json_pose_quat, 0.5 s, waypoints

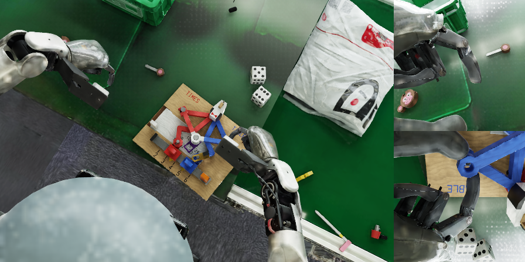R 426 -43 64, -15 67 -73, 95 29 7, 19, tips 91 102 104, 39 135 132, 15 103 70, -4 109 76, -20 104 68. L 376 313 165, -26 -16 -95, -89 43 17, 37, tips 96 -103 97, 41 -149 134, 15 -102 70, -3 -112 70, -17 -107 70. Camera 141 -94 1157, 24 13 -96, 47 -88 0
{"right": {"position": [0.426, -0.043, 0.064], "rotation": [0.273, -0.543, -0.756, -0.244], "gripper": 0.019, "thumb": [0.091, 0.102, 0.104], "index": [0.039, 0.135, 0.132], "middle": [0.015, 0.103, 0.070], "ring": [-0.004, 0.109, 0.076], "little": [-0.020, 0.104, 0.068]}, "left": {"position": [0.376, 0.313, 0.165], "rotation": [0.155, 0.534, -0.831, -0.001], "gripper": 0.037, "thumb": [0.096, -0.103, 0.097], "index": [0.041, -0.149, 0.134], "middle": [0.015, -0.102, 0.070], "ring": [-0.003, -0.112, 0.070], "little": [-0.017, -0.107, 0.070]}}

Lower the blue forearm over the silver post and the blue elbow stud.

{"right": {"position": [0.426, -0.043, 0.060], "rotation": [0.272, -0.543, -0.756, -0.245], "gripper": 0.000}, "left": {"gripper": 0.043}}
